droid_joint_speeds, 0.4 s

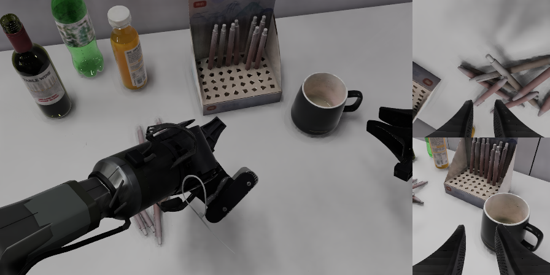R joints -29 83 -23 -85 -58 37, 306 -266 170, 74 57 -36, 61 -79 0, 25. L joints -54 105 -72 31 47 71, 307 30 118, 44 -2 -90, -55 78 -29, 18. Camera 13 38 697, 49 -7 -87, -13 -99 0

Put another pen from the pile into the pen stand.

[0.00, 0.00, 0.00, 0.00, 0.00, 0.00, 0.75, 0.11, -0.30, 0.39, -0.46, 0.04, 1.42, 0.83]
